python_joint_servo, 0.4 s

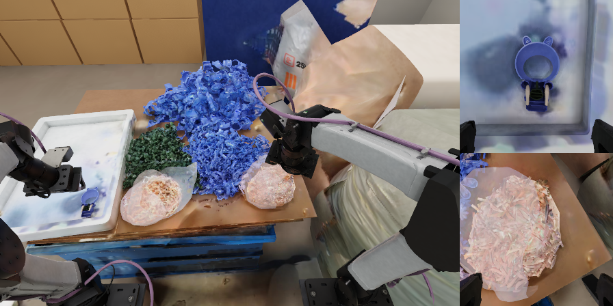R joints 31 88 72 -61 20 55, 302 -201 207, 37 -19 -91, -46 -89 0, 74. L joints 30 79 58 -52 6 23, 261 439 175, 31 6 -95, 11 -99 -2, 73. Camera -110 -19 726, 67 -1 -75, -2 -100 0
right.servo_j([0.534, 1.530, 1.253, -1.058, 0.357, 0.962])
right.gripper.move(0.074)
left.servo_j([0.518, 1.377, 1.018, -0.912, 0.105, 0.394])
left.gripper.move(0.073)

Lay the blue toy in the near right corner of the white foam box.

right.gripper.move(0.075)
left.servo_j([0.529, 1.353, 1.044, -0.960, 0.137, 0.406])
left.gripper.move(0.074)
